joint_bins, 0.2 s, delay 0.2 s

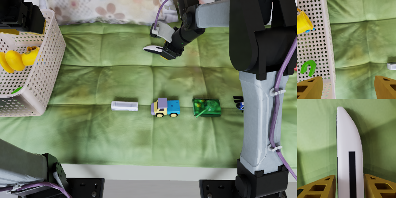R joints 13 130 94 -27 -23 -58, 498 -46 24, 33 47 -82, 94 -28 21, 26. L joints 17 85 94 -77 11 19, 312 293 257, 41 -8 -91, -9 -100 4, 52. Camera -76 1 547, 56 2 -83, 2 -100 -1

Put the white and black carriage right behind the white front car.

138 113 97 165 134 120 59 121 136 131 126 133 151 144
